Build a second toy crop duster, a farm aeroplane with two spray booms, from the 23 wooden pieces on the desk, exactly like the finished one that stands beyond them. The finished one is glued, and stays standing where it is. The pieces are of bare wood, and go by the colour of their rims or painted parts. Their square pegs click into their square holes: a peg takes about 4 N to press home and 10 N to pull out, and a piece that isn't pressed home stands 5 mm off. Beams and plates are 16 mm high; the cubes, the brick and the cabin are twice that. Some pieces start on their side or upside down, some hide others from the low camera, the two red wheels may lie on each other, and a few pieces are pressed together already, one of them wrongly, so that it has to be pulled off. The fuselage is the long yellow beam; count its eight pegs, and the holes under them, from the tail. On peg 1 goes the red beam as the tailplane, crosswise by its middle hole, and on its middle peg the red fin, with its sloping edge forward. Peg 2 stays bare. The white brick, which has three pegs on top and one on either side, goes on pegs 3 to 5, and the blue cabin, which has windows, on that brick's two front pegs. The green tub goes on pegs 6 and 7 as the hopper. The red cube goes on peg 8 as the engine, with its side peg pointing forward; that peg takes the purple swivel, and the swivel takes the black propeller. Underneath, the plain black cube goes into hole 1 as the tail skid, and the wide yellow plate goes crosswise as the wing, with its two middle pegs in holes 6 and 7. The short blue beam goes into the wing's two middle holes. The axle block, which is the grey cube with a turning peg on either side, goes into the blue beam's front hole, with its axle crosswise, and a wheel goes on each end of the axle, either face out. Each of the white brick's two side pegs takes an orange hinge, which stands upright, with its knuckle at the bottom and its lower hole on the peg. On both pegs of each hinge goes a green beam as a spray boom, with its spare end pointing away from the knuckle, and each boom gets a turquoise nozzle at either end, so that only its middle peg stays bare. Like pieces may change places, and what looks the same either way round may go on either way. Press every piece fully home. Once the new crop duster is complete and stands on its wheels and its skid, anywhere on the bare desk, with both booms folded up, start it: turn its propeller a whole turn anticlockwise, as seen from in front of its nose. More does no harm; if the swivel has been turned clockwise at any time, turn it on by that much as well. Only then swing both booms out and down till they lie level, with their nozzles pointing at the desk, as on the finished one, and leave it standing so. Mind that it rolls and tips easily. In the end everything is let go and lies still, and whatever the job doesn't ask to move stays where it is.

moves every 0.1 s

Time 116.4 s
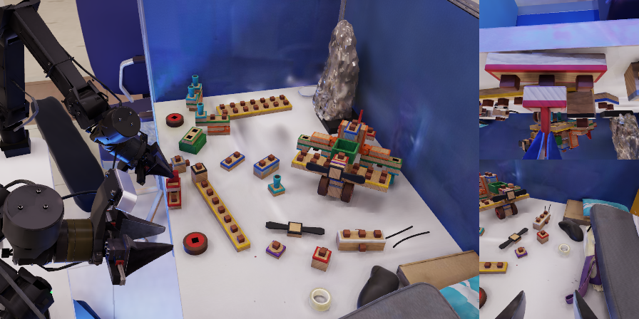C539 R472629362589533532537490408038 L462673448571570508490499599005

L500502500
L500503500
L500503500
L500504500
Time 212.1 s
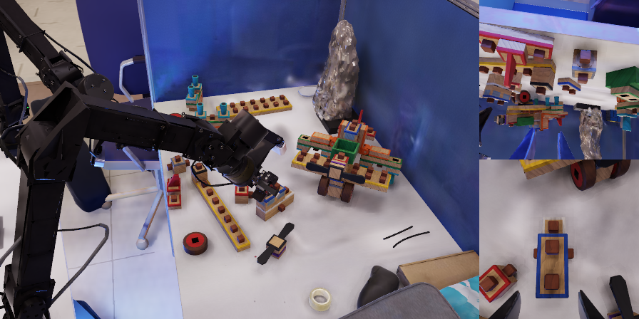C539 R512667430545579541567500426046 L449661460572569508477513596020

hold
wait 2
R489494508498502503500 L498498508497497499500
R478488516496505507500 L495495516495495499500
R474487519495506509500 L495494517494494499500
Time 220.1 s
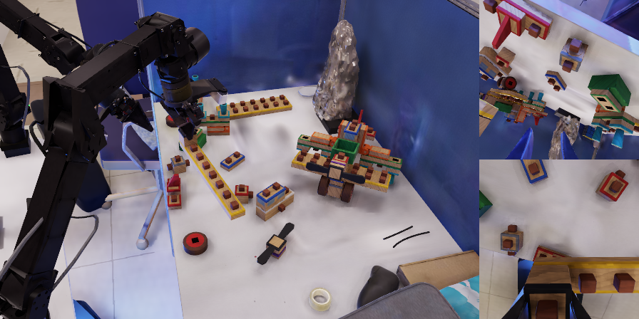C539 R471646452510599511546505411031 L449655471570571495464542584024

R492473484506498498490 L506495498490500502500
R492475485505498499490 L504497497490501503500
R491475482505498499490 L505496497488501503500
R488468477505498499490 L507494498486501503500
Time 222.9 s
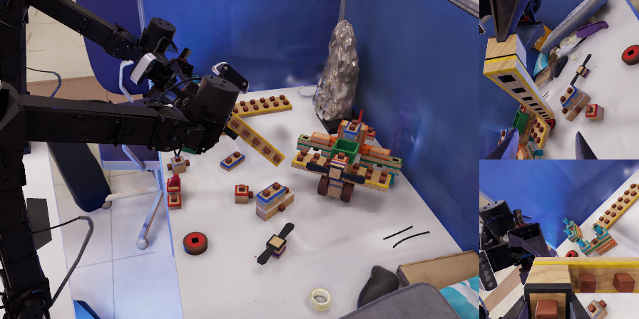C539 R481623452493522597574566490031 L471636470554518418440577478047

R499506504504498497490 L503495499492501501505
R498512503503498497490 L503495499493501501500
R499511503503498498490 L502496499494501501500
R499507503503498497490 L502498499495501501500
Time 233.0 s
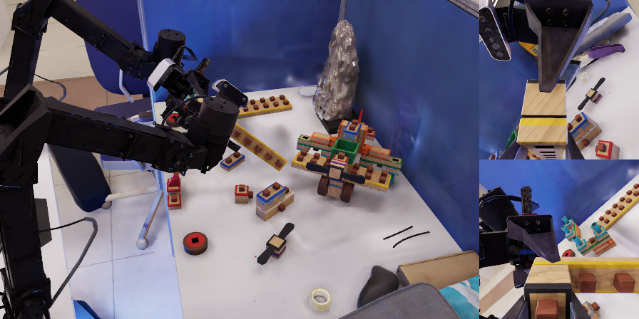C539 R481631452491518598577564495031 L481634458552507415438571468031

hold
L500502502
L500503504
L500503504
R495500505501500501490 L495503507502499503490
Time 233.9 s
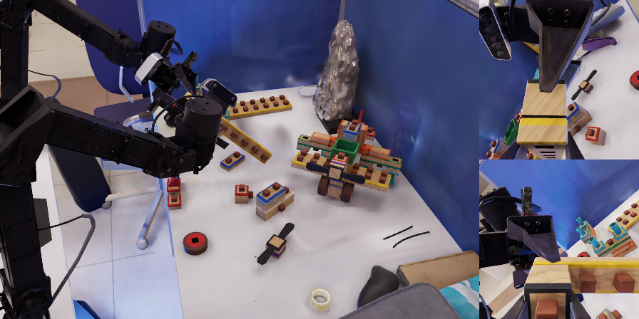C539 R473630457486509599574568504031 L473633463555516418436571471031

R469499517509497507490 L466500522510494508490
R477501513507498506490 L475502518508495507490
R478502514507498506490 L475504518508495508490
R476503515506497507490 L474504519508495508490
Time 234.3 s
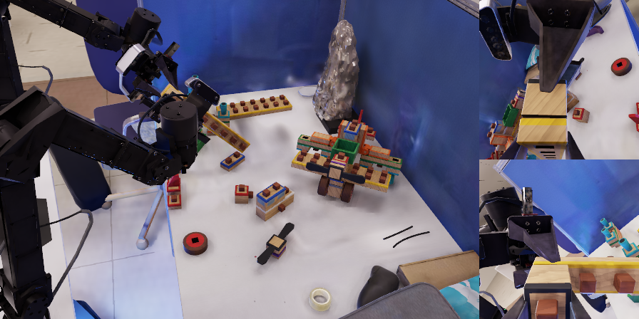C539 R463629462481498598569571514031 L462631468557527422432569475031

R480502513505498506490 L477504517507495507490
R484503510504499505490 L481504514506495507490
R486504509504500505490 L483505514506496506490
R487504508504500504490 L484505514506496506490
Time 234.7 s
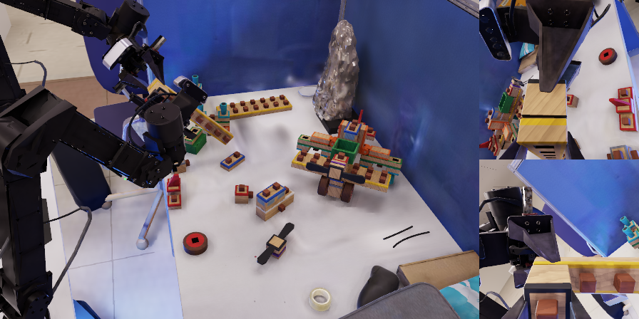C539 R456629466478491597565573521031 L455630472558535426430568477031

R491504507503500504490 L487505513505496505490
R494504505502501503490 L490506513505495505490
R497504504501502503490 L493506512504495505490
R501505502501502502490 L497507512503495504490
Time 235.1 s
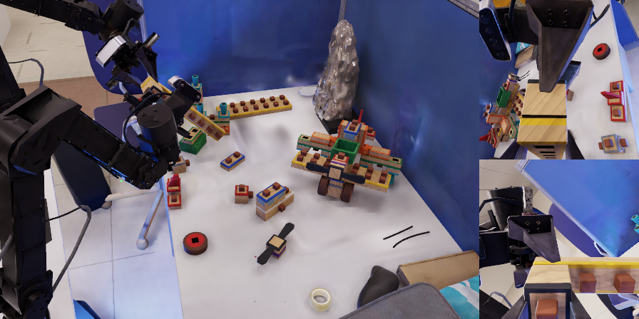C539 R452628467477487596563574525031 L452629474558539428429567478031

R504505501500503502490 L499508512503495504490
R506504500500504501490 L501507512503495503490
R506504499500504501490 L501507513503494503490
R507504499500504501490 L501507513503494504490
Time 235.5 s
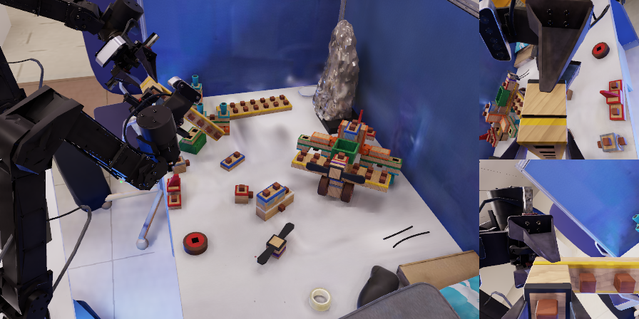C539 R452629467477487596562574525031 L452630474558539428429567478031

R508504499500504501490 L502508514503494504490
R509503499500504501490 L502508515504493504490
R509504498500505501490 L502509516504493504490
R510504498500505501490 L503509517504493504490
R510503498500505501490 L503509518504492504490
R511503498500505501490 L503509518504492504490
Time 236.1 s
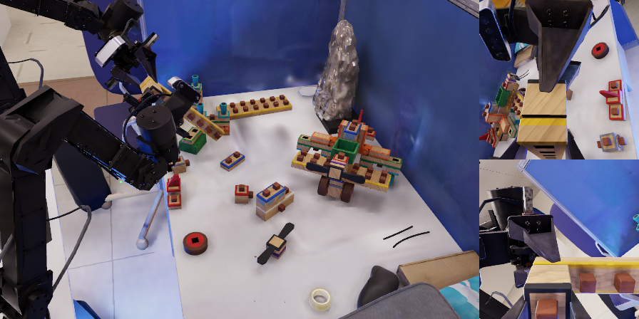C539 R452628467477487596562574525031 L451630474558539428429567479031

R511504498500505501490 L504510519504491504490
R511504498500505501490 L504510519504491504490
R511504498500505501490 L504510519504491504490
R511503498500505501490 L504509519504491504490
R511503498500505501490 L504509519504492504490
R511503498500505501490 L504510519504492504490
R511504498499505501490 L504509519504492504490
R511504498499505501490 L504509519504492504490
R511504498499505501490 L504510519504491504490
R511504498500505501490 L504509519504491504490
R511504498500505501490 L504509519504492504490
R511503498500505501490 L504509519505492504490
R511503498500505501490 L504509519505492504490
R511504498499505501490 L504510519504491504490
R500500500500500500490 L500500500500500500490
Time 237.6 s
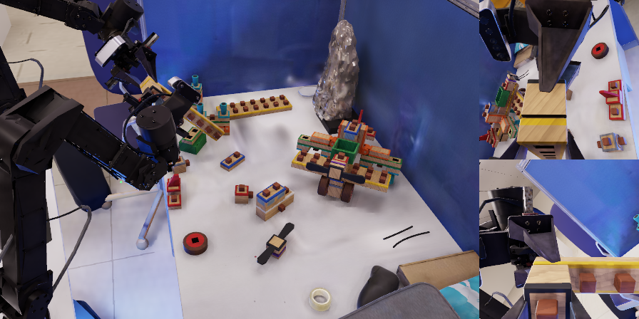C539 R452628467477487596562574525031 L451629474558539428429567479031

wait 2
L500501502
L500501502
R502501500500502500490 L501502505501497501490
R504500499500503500490 L502503508502495502490
R506500498500504500490 L503504510503494502490
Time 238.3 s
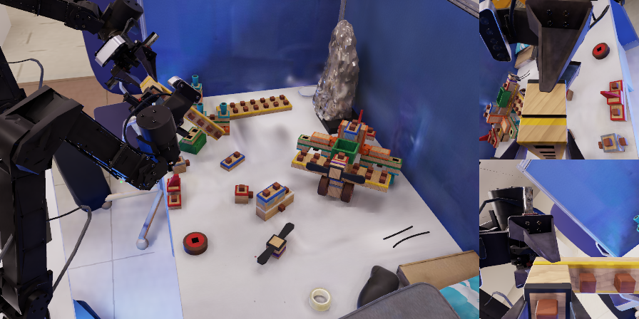C539 R452628467477487596562574526031 L452629474558539428429567479031

R508500498499505500490 L504506513504492502490
R509500498499506500490 L505507515504491503490
R510501498499506500490 L505508517505490503490
R511502498500507500490 L506510519506489503490
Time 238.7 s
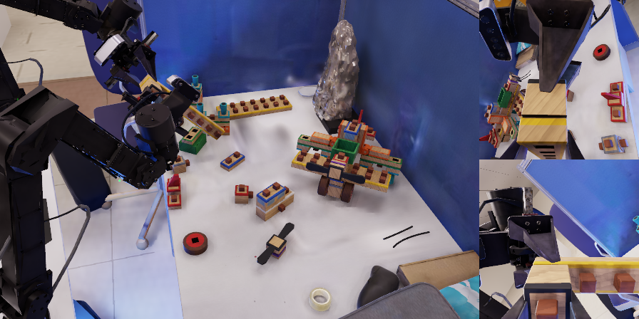C539 R452627467477487597563574525031 L451628473558538428429567478031

R512502497500507500490 L506510520506489503490
R513502497499507500490 L507511521507488503490
R508500499499506500490 L505509515505491503490
R495506502 L501500502501497500490
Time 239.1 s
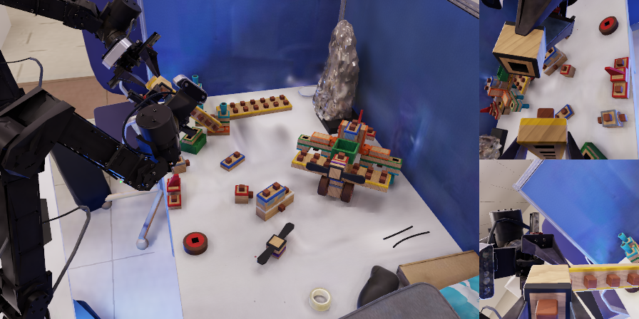C539 R458625465488485598567572520031 L453633481565546440429566474031

R494510502496499502490 L502496501501498499490
R494512502496497502490 L502496500
R494512502497496502490 L502495499500501498490
R491512504497495502490 L501493496498503497490
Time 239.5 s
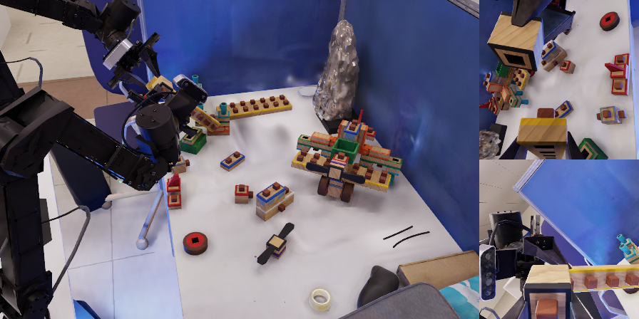C539 R459625465488485598567572519031 L453633481566547441429565473031

R488512505497494502490 L500492492498505497490
R487511505497494503490 L500491489497506497490
R486511505496493503490 L499491488497506497490
R487511505496494503490 L499492490498505497490
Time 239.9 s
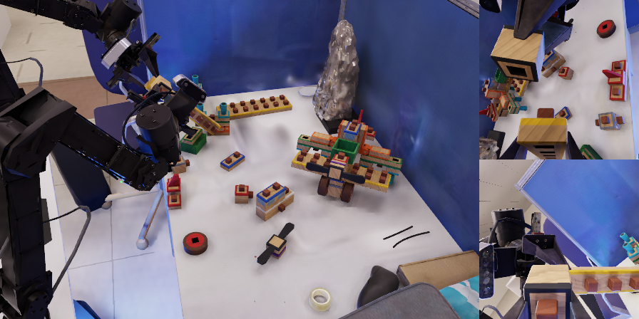C539 R458625465486484598567572521031 L453633479564546438428565474031

R489512505496495502490 L500493493498504497490
R490513504496495503490 L501494495499503497490
R491513504496496503490 L501494495499503497490
R491512504496496502490 L501494496499502497490
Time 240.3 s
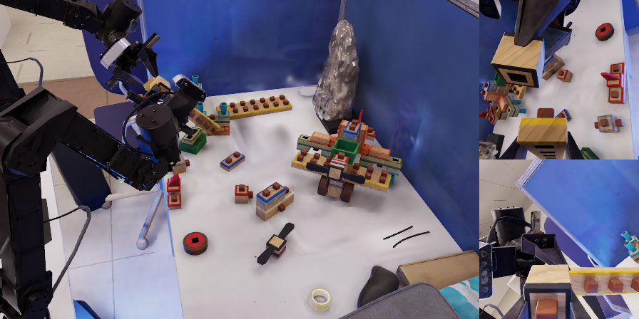C539 R457625466485485598566572521031 L452632479563545437428565474031

R491511503497496502490 L501494496499502497490
R493510502497497502490 L502494497500502497490
R496506501498498501490 L501496498
R497504501 L501498499
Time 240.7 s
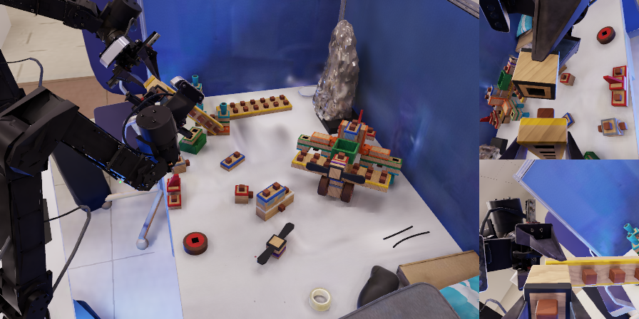C539 R455627466483486598565573522031 L453631478563543435429566475031

R498502500
R499501500
hold
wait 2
R506506493496503502490 L495495509500499501490
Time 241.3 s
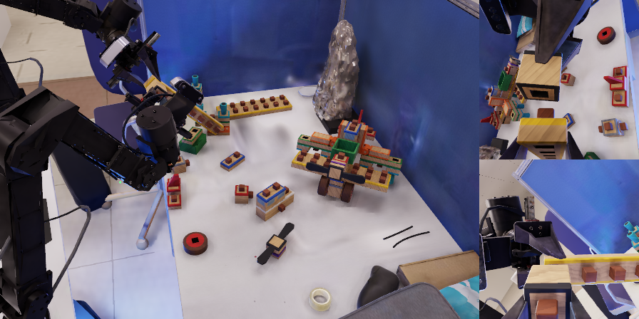C539 R455628466482488598564574521031 L453631478563543435429566476031

R512511485491506504490 L490491518500497502490
R515513487487509505490 L486479518499495503490
R514513493486511506490 L486469512499493504490
R509512498489508505490 L489474506498495503490
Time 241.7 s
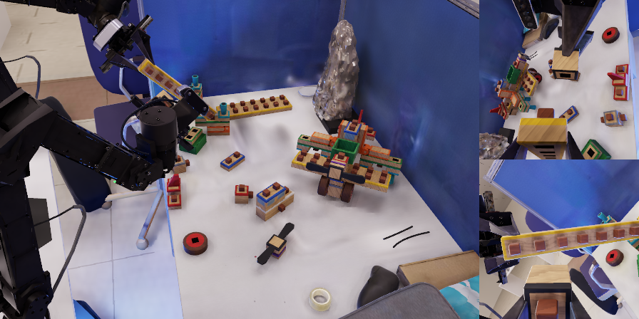C539 R459633462492501600560580504031 L449622483566543438430566472031

R509514498487509505490 L494490505499496503490
R510515498485510505490 L497503503499497504490
R512515497483512506490 L498503502500498503490
R513517496482512507490 L499502502
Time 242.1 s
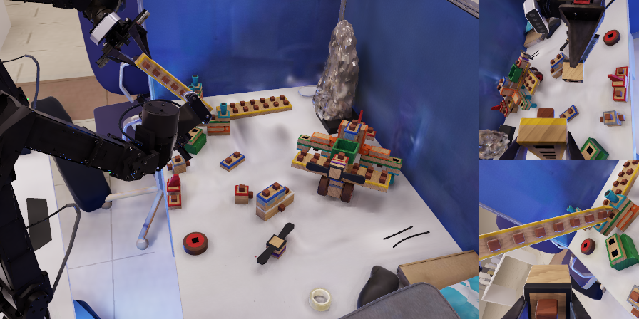C539 R462639461504521598553583481031 L448620484566544439429564470031

R513518496482513507490 L499502502
R512517496482513507490 L500502502
R512517496482512507490 L500501502
R512516495482512507490
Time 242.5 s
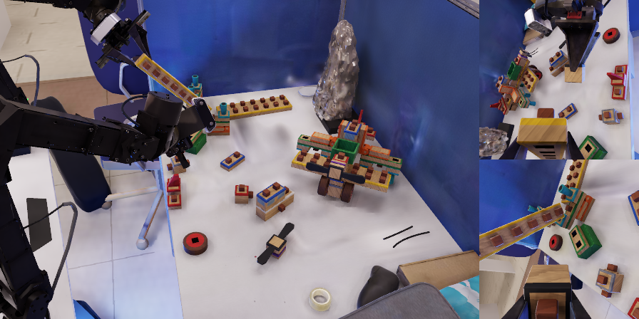C539 R466645460514541590542580458031 L448621484566545439429564470031

R512517495482512507490
R512519495482513508490
R512519494482513508490
R512518494482513508490
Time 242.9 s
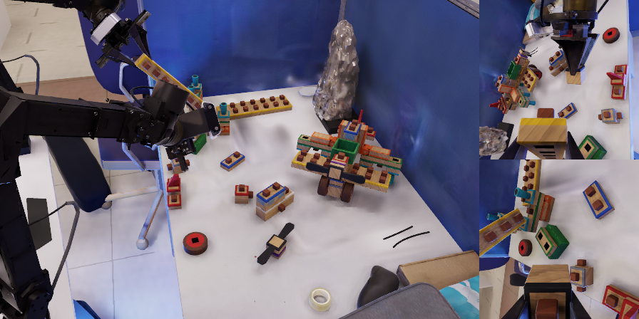C539 R471651458522563574526570433031 L448621484566545440429563469031

R511518494482513508490
R511519493482513508490
R511519493481513508490
R511518492481513508490
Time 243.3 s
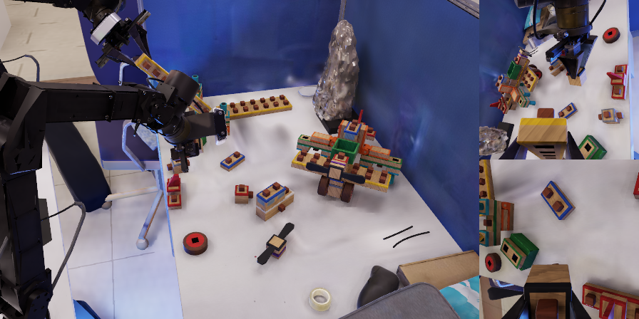C539 R475658457525580554509554416031 L448621484566545440429563469031

R510518492481513508490
R509518491482514508490
R509518491481514508490
R509517490481514508490
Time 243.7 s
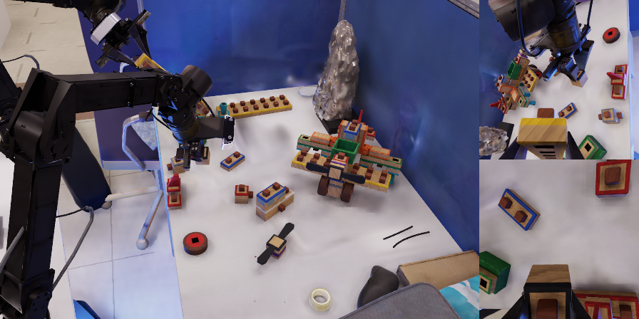C539 R478664455523592531492534406031 L448621484566545440429563469031

R509517490481513507490
R509517489481513507490
R508520489480513507490
R508522488480514508490
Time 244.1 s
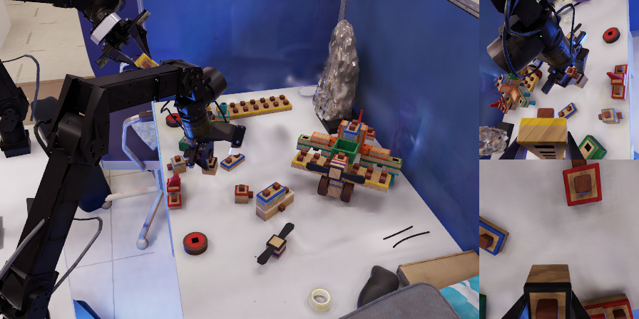C539 R482671454517598508476512404031 L448621484566545440429563469031

R504523488485510505490
R501519489491506503490
R502513493496503500490
R503511495497502500490
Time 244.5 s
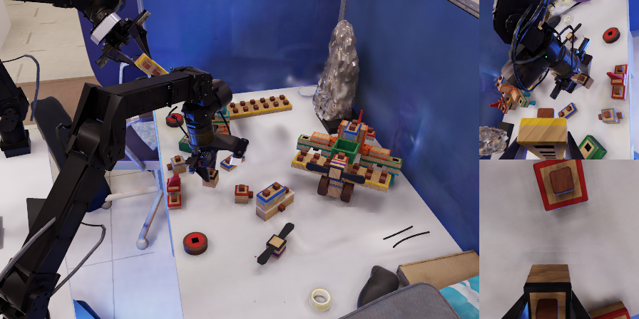C539 R482678453512599497470501405031 L448621484566545440429563469031

R503510496498502500490
R503509496498502499490
R502507497
R502508497
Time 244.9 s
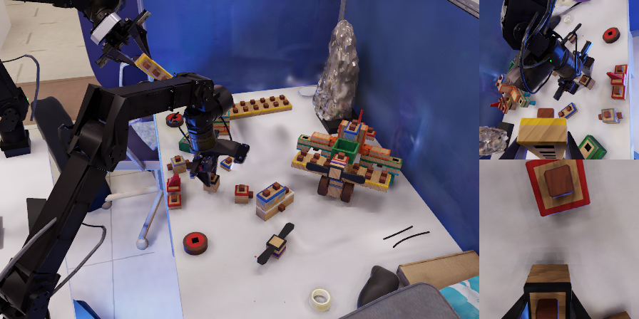C539 R483681452512599496469500405031 L448621484566545440429563469031

R502508497
R502506497
R502503497
R502501497
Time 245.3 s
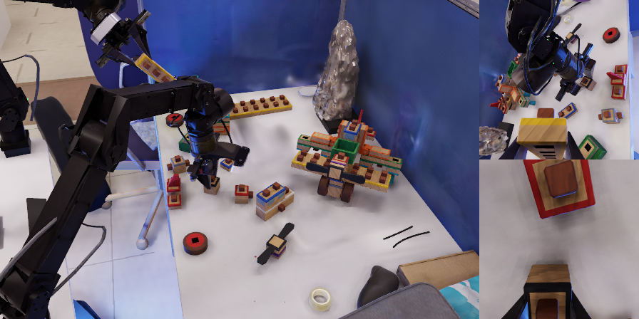C539 R483683452513599497469501405031 L448621484566545440429563469031

R501501496
R501501496
R502500496
R502499496
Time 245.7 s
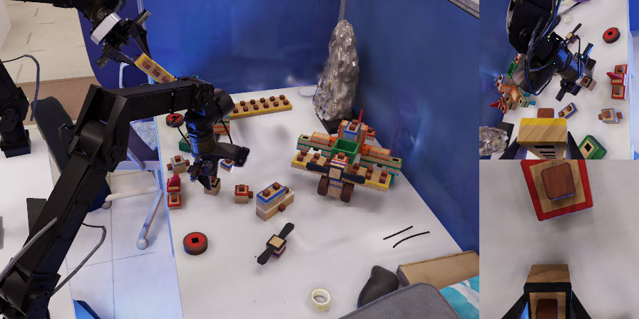C539 R483683452513599496469500405031 L448621484566545440429563469031

R501499497
hold
hold
hold
hold
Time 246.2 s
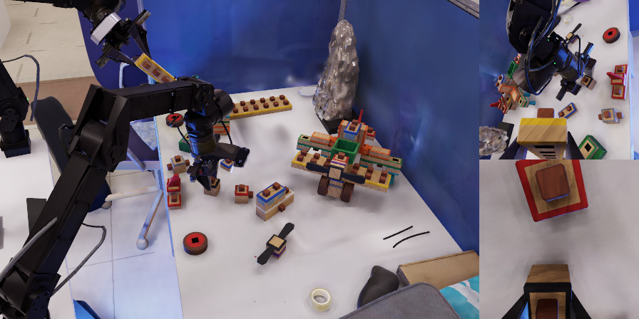C539 R483683451513599495469499405031 L448621484566545440429563469031

R501500501
R501501501
R501502500500500500516
R501502500499500501516
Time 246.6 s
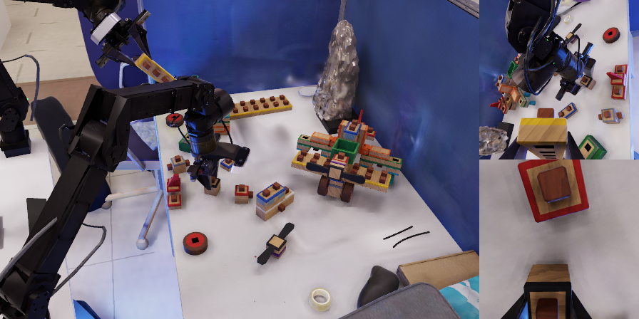C539 R483683452513599495468499405038 L448621484566545440429563469031

R501502500499500501514
hold
hold
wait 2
R498492500
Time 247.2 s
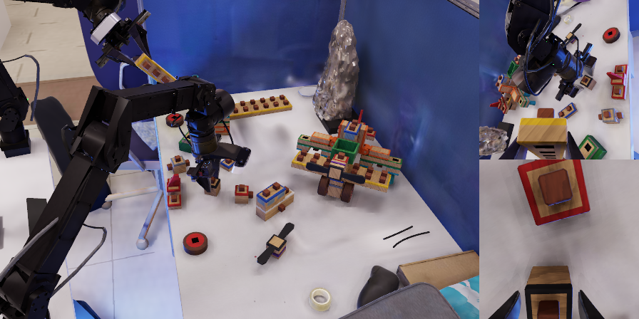C539 R484683451513599494468498405045 L448621484566545440429563469031

R497483501
R496467501
R494455502
R493469500
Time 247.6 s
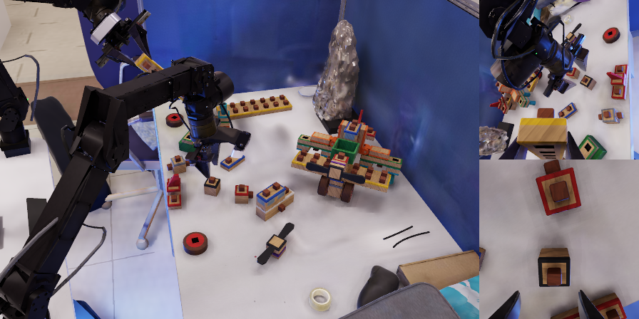C539 R483671452513599495468499405046 L448621484566545440429563469031

R494488499
R497501498
hold
hold
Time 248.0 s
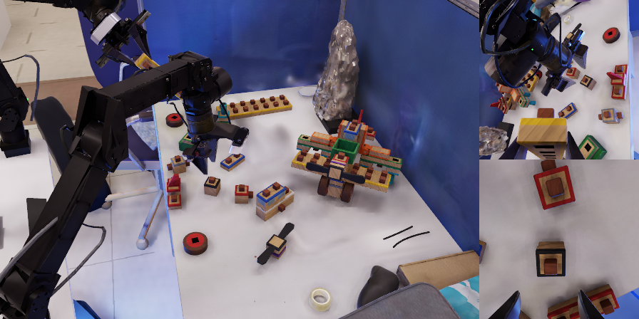C539 R482670452513599494468498405046 L448621484566545440429563469031

hold
R506490499509499499500
R512480498517498499500
R520468500524497497500
R523465502525497496500
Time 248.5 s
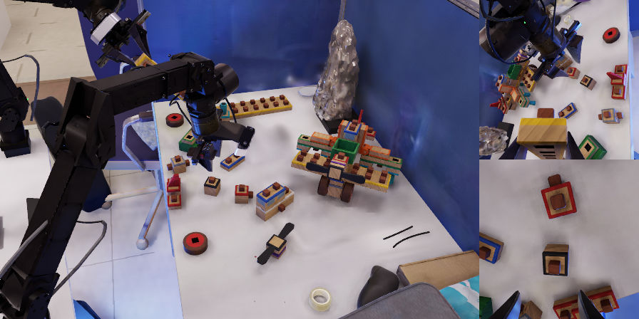C539 R486664449513598512468516406046 L448621484566545440429563469031

R520469503524495497500
R518470503524495498500
R518468503525495497500
R519467502525495497500
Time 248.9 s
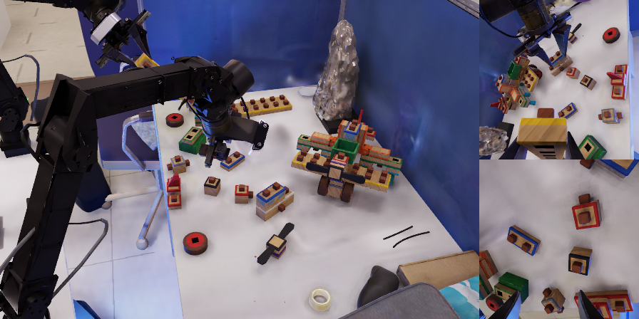C539 R493655448514591539471542414046 L448621484566545440429563469031

R519466502525494496500
R518466502525494496500
R518466502525495496505
R518465502525495496505
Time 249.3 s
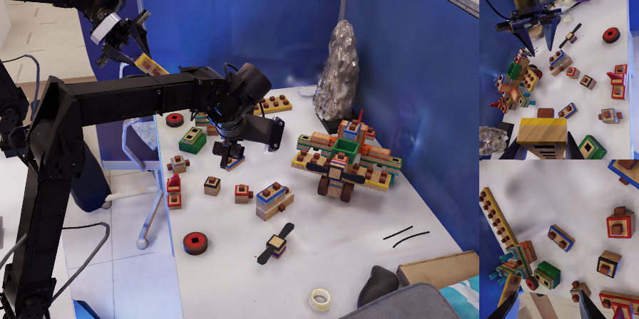C539 R499646447514578561475562426047 L448621484566545440429563469031

R517464502525495496500
R517463501525494496500
R510473502517496497500
R503483503509497497500
